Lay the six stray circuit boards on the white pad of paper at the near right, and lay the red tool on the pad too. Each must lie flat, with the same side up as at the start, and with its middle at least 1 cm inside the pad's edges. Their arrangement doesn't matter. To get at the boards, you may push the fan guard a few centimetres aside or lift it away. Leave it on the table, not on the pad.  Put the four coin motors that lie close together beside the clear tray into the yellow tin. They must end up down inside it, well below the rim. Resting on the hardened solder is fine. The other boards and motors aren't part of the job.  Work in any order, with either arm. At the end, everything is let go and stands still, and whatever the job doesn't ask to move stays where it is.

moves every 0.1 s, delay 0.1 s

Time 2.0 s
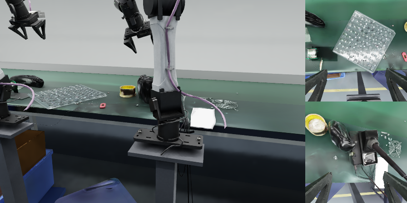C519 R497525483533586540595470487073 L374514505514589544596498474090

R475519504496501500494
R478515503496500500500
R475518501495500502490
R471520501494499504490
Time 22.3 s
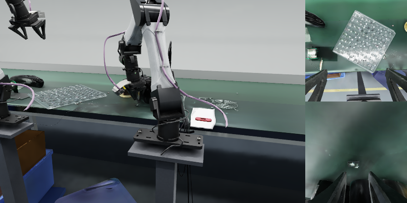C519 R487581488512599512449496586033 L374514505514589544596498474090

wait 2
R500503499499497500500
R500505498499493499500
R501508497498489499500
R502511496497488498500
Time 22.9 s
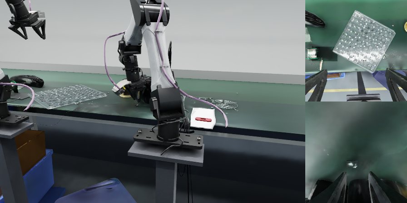C519 R487581488511598514445495584033 L374514505514589544596498474090

R503514493496491498500
R504516491495494498500
R504514491495497498500
R504514491495498498500
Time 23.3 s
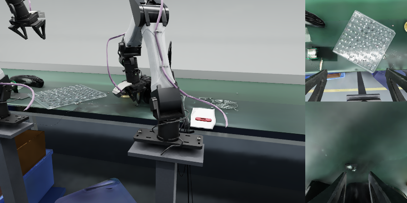C519 R487583488511599513439497579033 L374514505514589544596498474090

R505513491495499498500
R504512491495500498500
R504512491495500498500
R505514491495500498500
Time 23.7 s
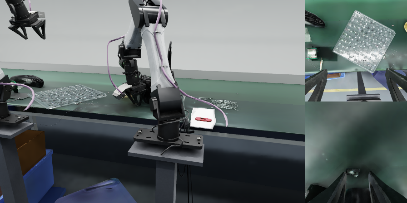C519 R487585488512599510438499579033 L374514505514589544596498474090

R505515490495500498500
R505515490494500498500
R500500500500500500500
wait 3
R500501500500500500495
R500501500500500500495
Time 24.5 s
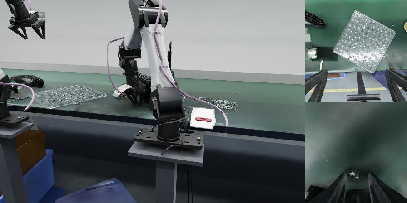C519 R487586487512599510438500579031 L374514505514589544596498474090

R500501500500500500490
R501501499500500500490
R501501498499500500490
R501501498499500500490
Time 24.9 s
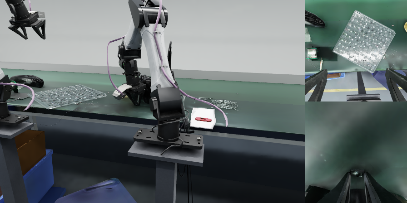C519 R487586488512599511438499579019 L374514505514589544596498474090

R501501498499500500491
R501501498499500499491
R501501498499500500495
R501501498499500500495
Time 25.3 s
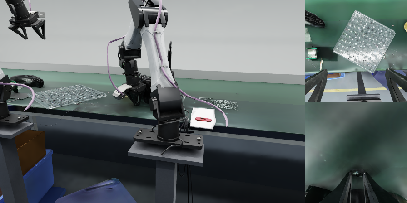C519 R487586488512599510438499579018 L374514505514589544596498474090

R501501498499500499495
R501501498499500499505
R501501498
R501501498
R501501498
R501501498
R501500498
R501500498
R501500498
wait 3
R499492501502500501490
R498484504505500502490
R498469503505505503490
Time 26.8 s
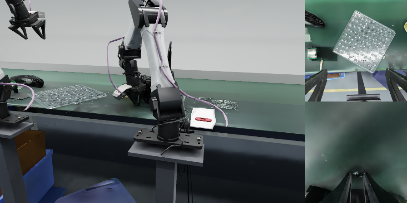C519 R487586488512599510438500579018 L374514505514589544596498474090

R497454501506509504490
R498438503508517506490
R498427507511523507490
R505427508510527507490
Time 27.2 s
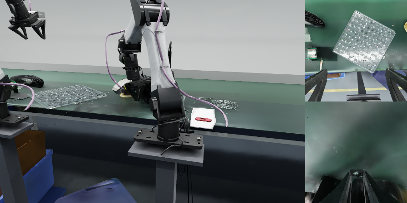C519 R487574487512599510447498585018 L374514505514589544596498474090

R512432507508529508490
R523439509507530508490
R529443511506530508490
R533447515507530508490
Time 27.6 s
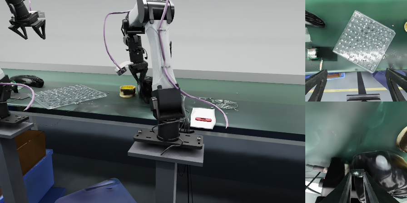C519 R494558490510599511473492596018 L374514505514589544596498474090

R534449518508529509490
R535454518507528509490
R535458518506528509490
R534465516505526509490
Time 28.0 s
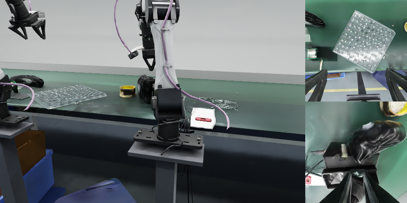C519 R507543496507599515503485599018 L374514505514589544596498474090

R532472513503524508490
R524479508503519507490
R526482505503519507490
R530484502504520507490
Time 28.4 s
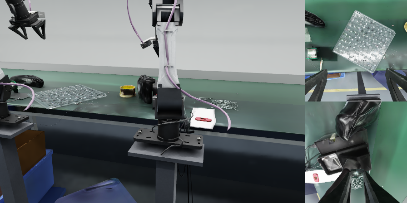C519 R517537499506599514523485596018 L374514505514589544596498474090

R527485503505518507490
R531491499503519505490
R530496494501520505490
R524497496502517504490
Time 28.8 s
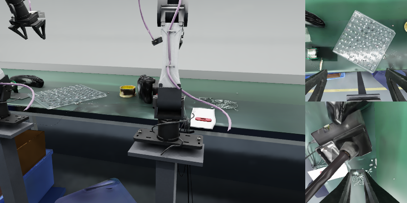C519 R529535496503599510544489589018 L374514505514589544596498474090

R523503491501518504490
R524509486500520503490
R519508487501517503490
R521504487504519501490
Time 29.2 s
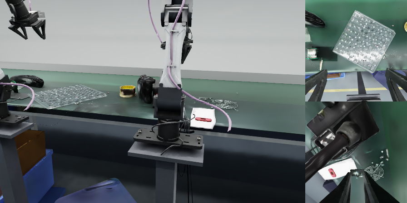C519 R538542489501600499560500580018 L374514505514589544596498474090

R521500487507520500490
R516497490507517499490
R519501489507519498490
R521506489506520498490
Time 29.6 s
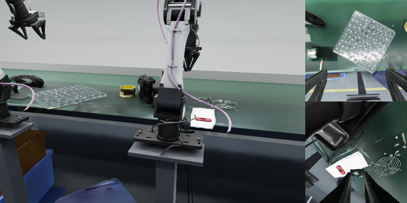C519 R544546482499600495573504568018 L374514505514589544596498474090

R519505490506518498490
R522507491506519496490
R522510491505520495490
R519508493505518495490
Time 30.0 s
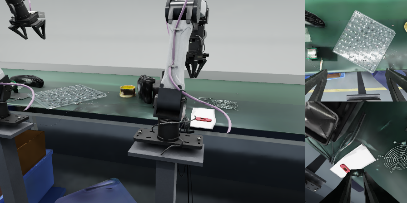C519 R548553474497599490584508554018 L374514505514589544596498474090

R519514495505519494490
R519520496504521493490
R516517498504518493490
R515521503504519493490
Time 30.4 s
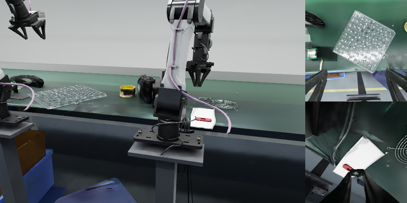C519 R551560469496599485591510540018 L374514505514589544596498474090

R514527507504521492490
R511527507503518493490
R510531508501518493490
R510529510502518493490
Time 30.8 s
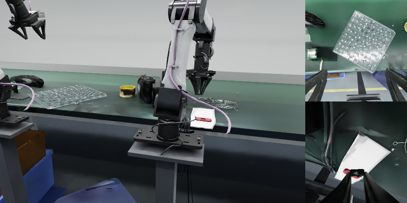C519 R553568467496598483597508524018 L374514505514589544596498474090

R509527510502517493490
R508523510502515493490
R508518510503511493490
R508515510504508494490
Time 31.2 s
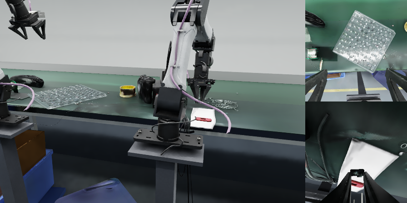C519 R554577467496598479600506508018 L374514505514589544596498474090

R507513508504506495490
R507511508504505495490
R506511508504504495490
R506510508504504495490
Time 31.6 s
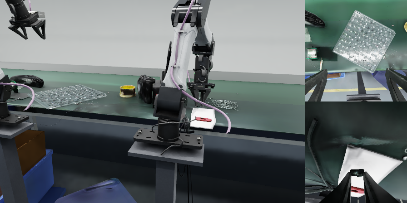C519 R554581467496598479600505504018 L374514505514589544596498474090

R507510508504503496490
R507509508504503496490
R506506508504502496490
R505503507504502496490
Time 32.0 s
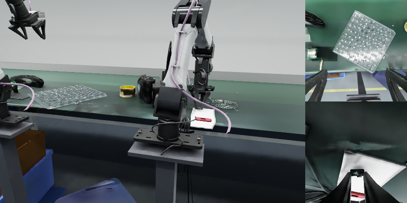C519 R554584468496598479600504502018 L374514505514589544596498474090

R505501507504502496490
R506501506504502496490
R506501506504501496490
R505501506503501496490
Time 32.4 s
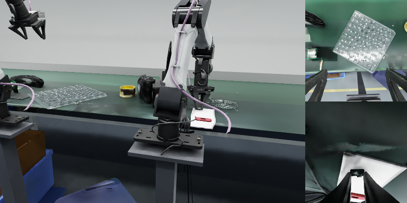C519 R554584468497598479600504501018 L374514505514589544596498474090

R505499506503501497490
R505498506503501497490
R505498505503500497490
R504498505503500498490
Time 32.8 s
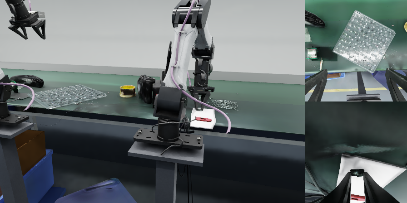C519 R555584468497598480600503501018 L374514505514589544596498474090

R503498505502500498490
R503498504
R502498504
R503498503
R503498503
R502498503
R501498502
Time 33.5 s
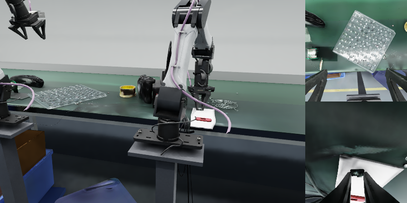C519 R555585468499598481600501500018 L374514505514589544596498474090

R500498502
R499498501
R499498501
R498498500
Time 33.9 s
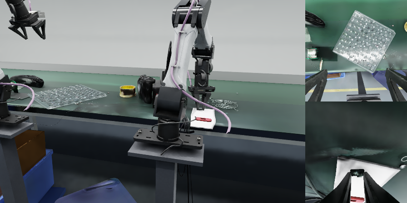C519 R556585469500598481600500500018 L374514505514589544596498474090

R498498500
R498498499
R498498499
R498499498
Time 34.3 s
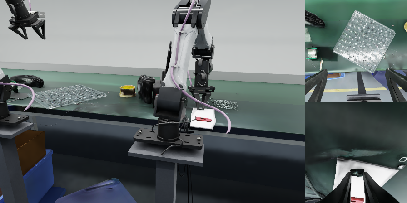C519 R556584470501598482600499500018 L374514505514589544596498474090

R497499498
R497499497
R497499497
R498500497499500501514
R498500498500500501511
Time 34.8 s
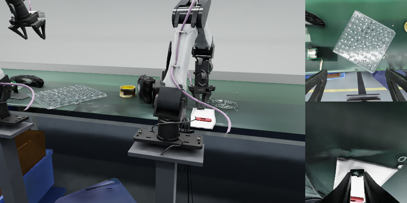C519 R556584470500598482600500500020 L374514505514589544596498474090

R498500498500500501508
R499501498
R499501498
R499502498
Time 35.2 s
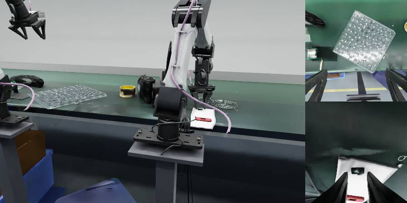C519 R556584470500598483600500500029 L374514505514589544596498474090

R500494501502499499500
R502485504505499498500
R505474503505497498500
R508467502504495499500
R520471501503490501500
R534477501503486501500
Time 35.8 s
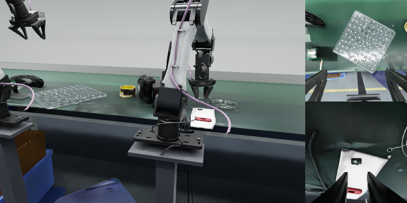C519 R558575471502599488600498504029 L374514505514589544596498474090

R538484499503485501500
R540493499502482501500
R540499501502480502500
R539505502502480502500
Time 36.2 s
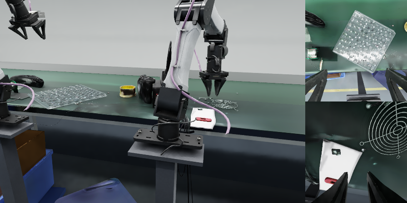C519 R571568471504600494599497516029 L374514505514589544596498474090

R541511501502480502500
R542513501502480502500
R541512504503480502500
R538517506503481501500
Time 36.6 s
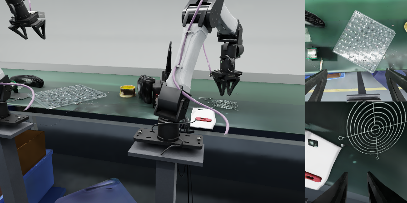C519 R583569470504600497596497528029 L374514505514589544596498474090

R530521505502483501500
R524523505502484501500
R521522506502487501500
R517518507503490501500
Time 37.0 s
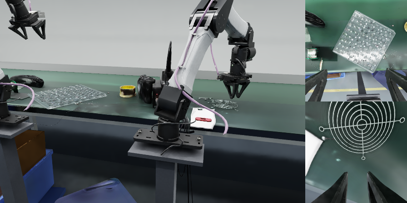C519 R592572469503600499591498541029 L374514505514589544596498474090

R513517507503493500500
R509519507502495500500
R507520506501496500500
R505523504500497501500
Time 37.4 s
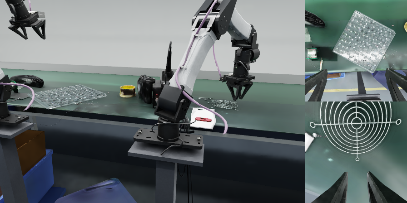C519 R595573470504600502588496547029 L374514505514589544596498474090

R504525503500497501500
R503526502
R503525501
R502522500
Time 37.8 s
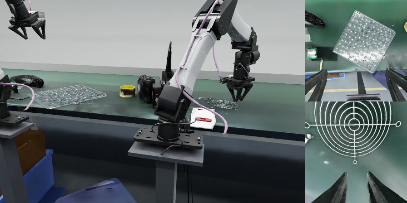C519 R596576471504600503588495548029 L374514505514589544596498474090

R502520500
R501518500
R501517500
R501517500
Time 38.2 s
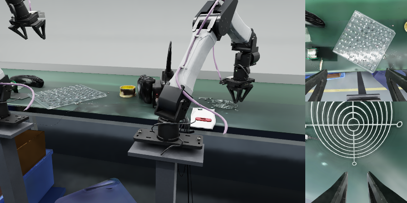C519 R596577471505600503587494548029 L374514505514589544596498474090

R500515499
R500510499
R500503500
hold
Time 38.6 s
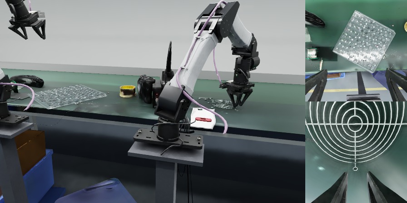C519 R596581471503600502587497549029 L374514505514589544596498474090

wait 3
R501501498500501501500
R501503496499503501500
R502503495499503501500
R500506496499503501500
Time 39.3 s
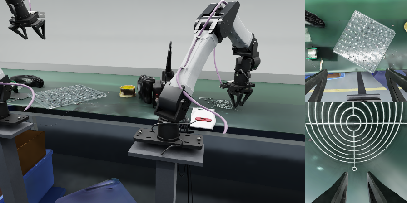C519 R596581471502600503587497549029 L374514505514589544596498474090

R499509496498502502500
R498509497498502502500
R497511497498502502500
R497510497498502502500
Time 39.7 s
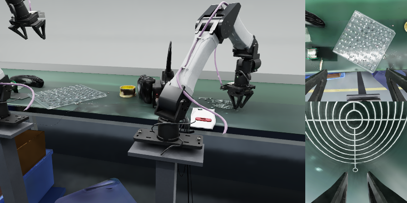C519 R596583470501600501588499548029 L374514505514589544596498474090

R498508497498502502500
R498509497498502502500
R498510497498502502500
R498508498498502502500
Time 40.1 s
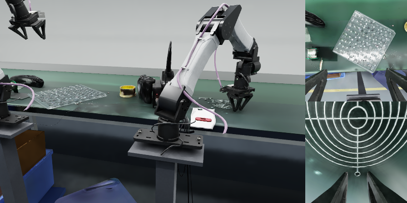C519 R596585469500600500588500548029 L374514505514589544596498474090

R500500500500500500500
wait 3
R500500500500500500495
R500500500500500500495
R500500500500500500490
R500500500500500500490
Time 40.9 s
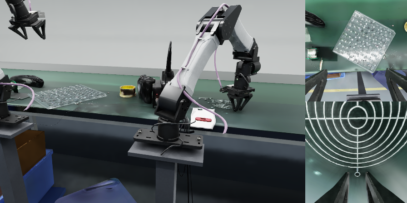C519 R596585469500600500588500548021 L374514505514589544596498474090

R500500500500500500490
R500500500500500500492
R500500500500500500493
R500500500500500500495
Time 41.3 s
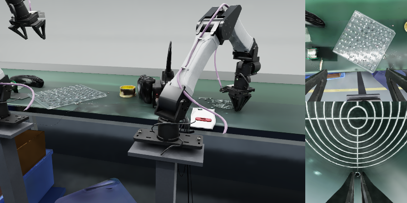C519 R596585469500600500588500548008 L374514505514589544596498474090

R500500500500500500495
R499500500500500500495
R500500500500500500495
R500500500500500500505
R499500499
R499500499
R499500499
R501492501501500499490
R503483503503500497494
R506474504504501496494
R509465506505502494494
R520463508505502494494
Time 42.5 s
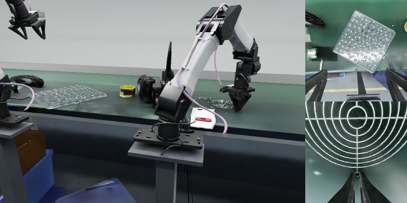C519 R596585469500600500588500548007 L374514505514589544596498474090

R532463511505502494494
R541470512504502495494
R538486508
R521501500497500502494
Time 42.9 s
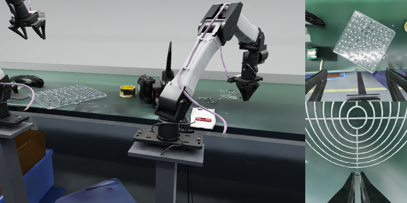C519 R609574474509599508589489545007 L374514505514589544596498474090

R504511496495499505494
R496512495495498505494
R498510497496499504494
R500508499497499502494
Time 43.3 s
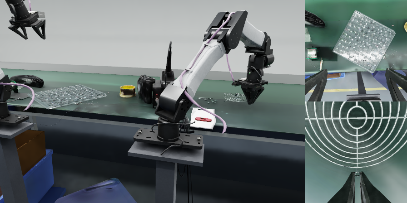C519 R610580472502600502589497545007 L374514505514589544596498474090

R501504501
R500502501499499501494
R501502500
R500505500499499501494
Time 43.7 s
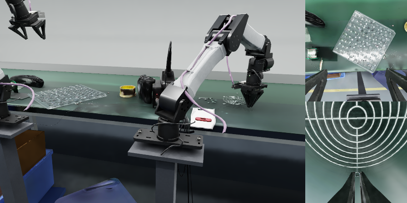C519 R609582472501600501589499546007 L374514505514589544596498474090

R499506500498499501494
R499507500
R500505500
hold
